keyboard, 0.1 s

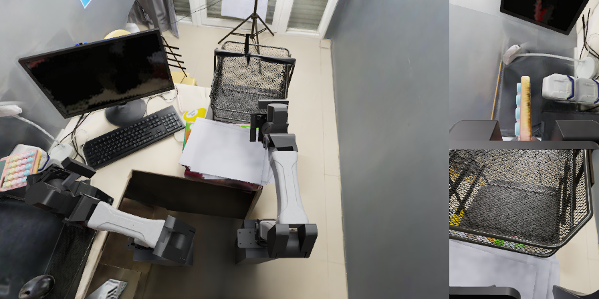R 156 766 458, -1 68 73, 100 0 2, 74. L -565 685 249, -70 18 69, 28 96 3, 16. Camera 984, 1 89 46, 100 -1 0

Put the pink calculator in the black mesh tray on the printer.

L> d1 s14 q3 x16
